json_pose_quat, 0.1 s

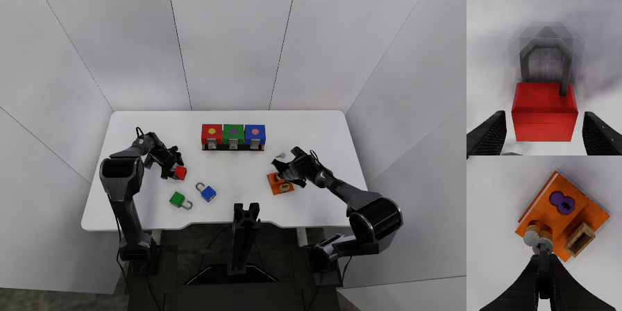R 280 -189 121, 31 8 -95, -59 -77 -26, 7. L 345 240 37, -7 -34 -94, 97 -23 1, 63. Camera -140 27 1003, 50 -2 -86, -1 -100 2
{"right": {"position": [0.280, -0.189, 0.121], "rotation": [0.092, -0.931, 0.327, -0.133], "gripper": 0.007}, "left": {"position": [0.345, 0.240, 0.037], "rotation": [0.116, 0.771, 0.611, -0.134], "gripper": 0.063}}

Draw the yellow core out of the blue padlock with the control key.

{"right": {"position": [0.280, -0.188, 0.115], "rotation": [0.088, -0.933, 0.325, -0.125], "gripper": 0.000}, "left": {"position": [0.323, 0.213, 0.069], "rotation": [0.100, 0.808, 0.564, -0.141], "gripper": 0.064}}
